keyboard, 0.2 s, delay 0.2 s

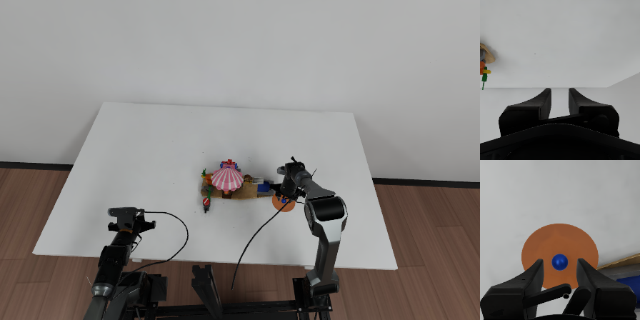R 216 1008 506, 0 100 0, -97 0 24, 37. L -333 878 374, -7 59 80, -100 -2 -7, 20. Camera 1053, 2 82 57, 100 -3 0

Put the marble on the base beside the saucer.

R> a1 f6
